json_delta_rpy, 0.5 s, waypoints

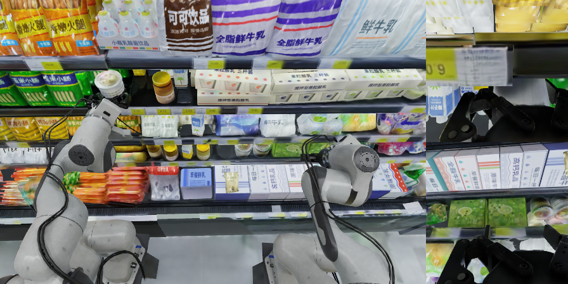R 350 -425 605, 48 -1 -88, -3 100 -2, 87. L 487 379 779, 96 9 -26, -9 100 0, 79. Camera -134 -28 1462, 52 2 -85, 7 -100 2

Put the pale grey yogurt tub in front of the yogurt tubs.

{"left": {"position": {"x": -23.7, "y": -1.4, "z": 14.1}, "grip": 0.45}}
